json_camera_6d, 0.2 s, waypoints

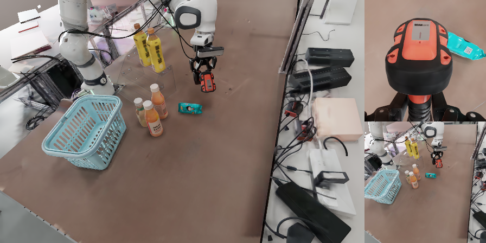R 104 -229 977, 1 77 64, -95 20 -23, 33. Camera 718, -11 -65 -75
{"arm": {"position": [0.104, -0.229, 0.977], "rotation": [0.300, 0.606, -0.737, -0.954, 0.198, -0.226], "gripper": 0.033}}

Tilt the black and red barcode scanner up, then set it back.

{"arm": {"position": [0.099, -0.223, 0.988], "rotation": [0.461, 0.664, -0.589, -0.887, 0.351, -0.299], "gripper": 0.000}}
